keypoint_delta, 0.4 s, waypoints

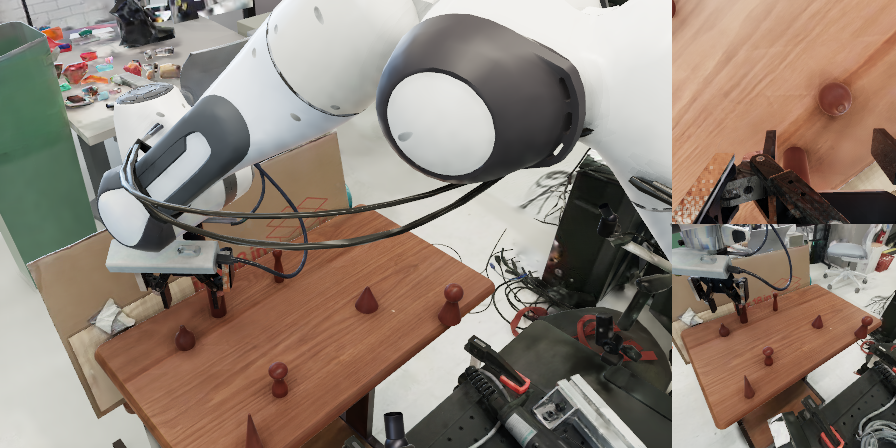R -218 633 643, 2 100 0, -100 2 2, 72. Camera 713, 0 60 80, 100 0 0

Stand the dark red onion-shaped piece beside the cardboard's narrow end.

R483520488493502494502499505
